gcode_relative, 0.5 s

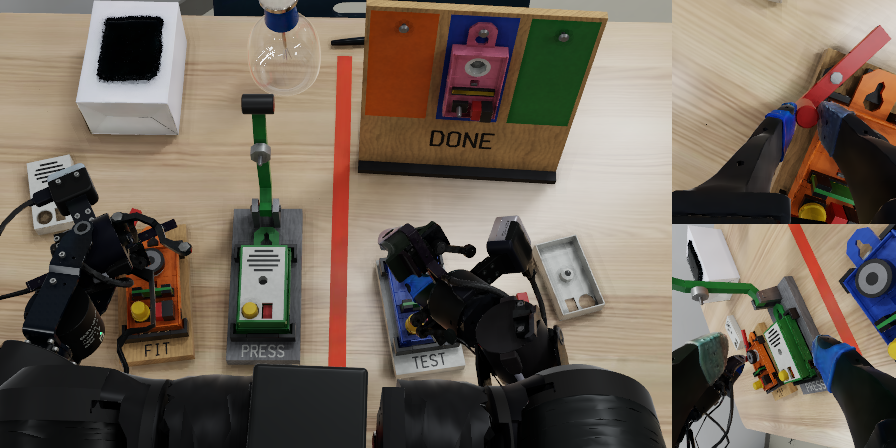R 266 -66 152, 65 47 -59, -39 -47 -80, 54. L 301 264 53, 36 19 -91, 47 -89 0, 14. Camera -99 -8 1012, 42 1 -91, 2 -100 0

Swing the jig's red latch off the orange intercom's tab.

T1 G91 G1 X0.0 Y0.0 Z0.0 A0.0 B0.0 C0.0 S54.4
T2 G91 G1 X-1.0 Y-7.7 Z-0.6 A0.0 B-0.2 C14.7 S0.0
